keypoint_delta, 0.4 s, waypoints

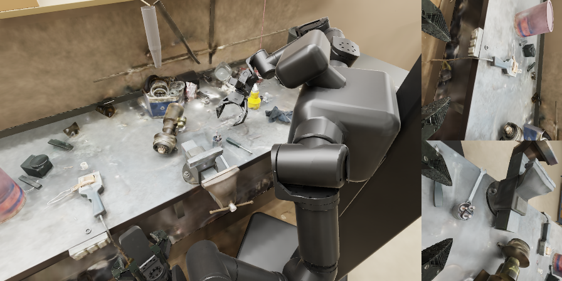R 61 725 854, -46 70 -54, -76 -1 65, 92. L -227 688 272, -54 59 60, 74 -1 67, 95. Camera 826, 0 70 72, 100 1 0

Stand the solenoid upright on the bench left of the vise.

R472560466489499511516502487
